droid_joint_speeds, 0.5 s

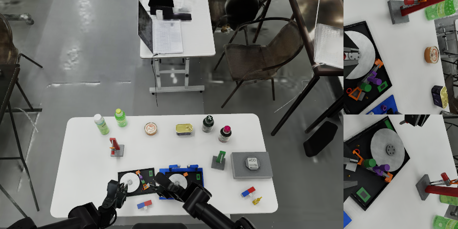R joints -29 -22 61 -83 -26 25 8, 424 55 82, 40 65 -64, 85 -52 0, 24. L joints -38 64 -89 -109 68 -5 37, 394 204 119, 73 -21 -65, -28 -96 -1, 11. Camera 70 -49 1437, 49 2 -87, 3 -100 0

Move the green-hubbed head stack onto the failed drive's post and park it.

[-0.09, 0.14, 0.06, 0.19, 0.04, -0.05, 0.10, 0.77, 0.07, 0.06, 0.10, -0.04, -0.01, 0.02, -0.04, 1.00]
